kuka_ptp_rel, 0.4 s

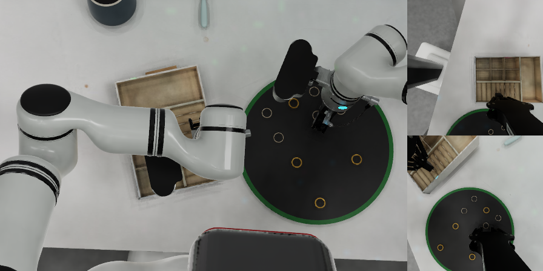R joints 63 100 28 49 80 -60 -207, 347 -141 17, -1 -1 -100, 94 -34 -1, 25. L joints -62 -112 -34 -86 -46 86 -16, 263 75 50, 13 4 -99, 94 32 14, 1. Camera 76 50 1067, 20 2 -98, 10 -99 0

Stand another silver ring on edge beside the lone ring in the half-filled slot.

R: PTP_REL {A1 0.01, A2 0.32, A3 0.07, A4 -0.61, A5 0.11, A6 0.11, A7 -0.37}
R: GRIP(23.8)
L: PTP_REL {A1 -1.58, A2 0.77, A3 1.76, A4 0.32, A5 -1.69, A6 -1.68, A7 -1.34}
L: GRIP(0.0)
